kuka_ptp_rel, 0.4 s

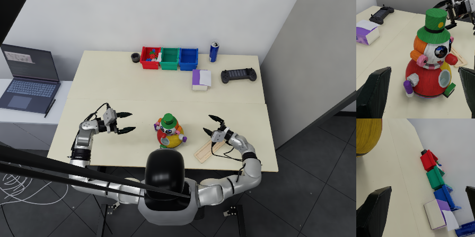R joints -38 -70 51 28 23 -57 13, 340 -163 161, 60 79 -9, 52 -31 80, 70. L joints -34 88 -10 6 -72 20 -69, 290 176 271, 34 -90 -27, -94 -35 0, 64. Camera -110 -47 1058, 47 3 -88, 2 -100 -2

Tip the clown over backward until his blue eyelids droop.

END
